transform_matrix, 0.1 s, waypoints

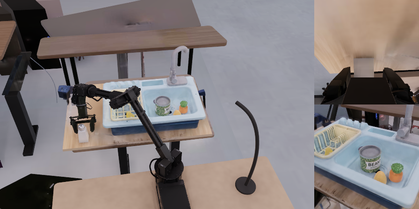R 244 290 9, -56 -1 -83, -4 -100 4, 51. Camera -665 147 927, 74 -12 -67, -15 -99 0
matrix: 0.825 -0.041 -0.563 0.244 -0.054 -0.999 -0.006 0.290 -0.562 0.036 -0.826 0.009; gripper: 0.051

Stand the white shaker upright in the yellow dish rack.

matrix: 0.977 -0.027 -0.212 0.232 -0.028 -1.000 0.001 0.294 -0.212 0.005 -0.977 0.044
